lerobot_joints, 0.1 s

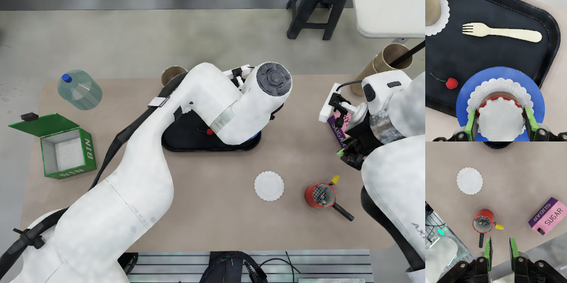R joints 2 -19 8 -119 2 100 -48, 446 -317 291, -1 1 -100, 86 -51 -1, 28. L joints -38 46 -11 -59 17 106 -72, 584 -104 103, 13 7 -99, 41 -91 -1, 65. Camera 314 -17 875, 25 1 -97, -1 -100 -1
{"right_j1.pos": 2.2, "right_j2.pos": -18.9, "right_j3.pos": 8.2, "right_j4.pos": -118.8, "right_j5.pos": 2.4, "right_j6.pos": 100.0, "right_j7.pos": -48.0, "right_grip.pos": 33, "left_j1.pos": -37.6, "left_j2.pos": 45.9, "left_j3.pos": -10.5, "left_j4.pos": -58.5, "left_j5.pos": 16.6, "left_j6.pos": 106.3, "left_j7.pos": -72.4, "left_grip.pos": 74}

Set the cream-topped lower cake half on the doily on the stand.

{"right_j1.pos": 2.2, "right_j2.pos": -18.9, "right_j3.pos": 8.2, "right_j4.pos": -118.8, "right_j5.pos": 2.4, "right_j6.pos": 100.0, "right_j7.pos": -48.0, "right_grip.pos": 37, "left_j1.pos": -37.6, "left_j2.pos": 45.8, "left_j3.pos": -10.5, "left_j4.pos": -58.8, "left_j5.pos": 16.7, "left_j6.pos": 106.4, "left_j7.pos": -72.5, "left_grip.pos": 76}
